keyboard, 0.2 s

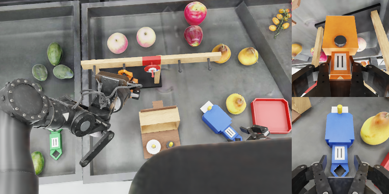R 331 1010 201, -41 79 47, 75 -1 66, 63. L -68 860 361, 20 68 71, -96 0 28, 39. Camera 1053, 0 94 33, 100 0 0

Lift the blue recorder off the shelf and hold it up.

R> a4 f7 w5 L> d1 w3 x39
